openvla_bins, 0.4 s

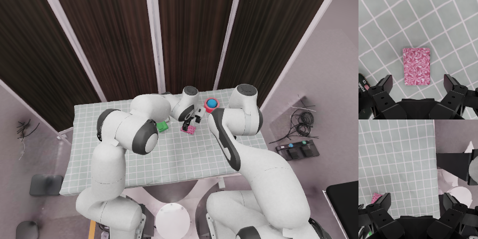R 226 74 995, -3 54 84, 1 84 -54, 85. L 57 29 1292, 0 52 86, -38 79 -48, 82. Camera 1193, 0 -51 -86

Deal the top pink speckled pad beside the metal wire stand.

128 128 128 128 128 128 255 131 142 154 128 126 125 198
